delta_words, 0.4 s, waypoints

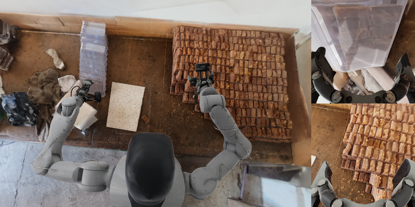R 235 960 397, -7 57 82, 99 -3 11, 121. L -449 1209 394, 18 70 69, -18 72 -67, 121. Camera 1290, 0 97 23, 100 0 0

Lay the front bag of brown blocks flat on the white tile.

L right 6 down 29 away 21 tipaway 0
